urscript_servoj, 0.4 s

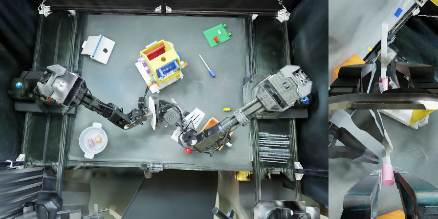R joints 34 18 11 -41 78 86, -98 -88 115, 62 20 -76, 68 -62 39, 14. L joints -23 30 27 -58 -56 -101, -74 -63 90, 35 -90 -26, 66 4 75, 24. Camera -267 -11 1064, 19 0 -98, 2 -100 1
servoj([0.5977, 0.3079, 0.1979, -0.7084, 1.3611, 1.4997]) # right
rq_move(197) # right
servoj([-0.4022, 0.5311, 0.4792, -1.0105, -0.9742, -1.7618]) # left
rq_move(158) # left

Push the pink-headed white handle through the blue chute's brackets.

servoj([0.5979, 0.3086, 0.1978, -0.7125, 1.3542, 1.4997]) # right
rq_move(255) # right
servoj([-0.4647, 0.4757, 0.5626, -1.0528, -1.0163, -1.7731]) # left
rq_move(159) # left
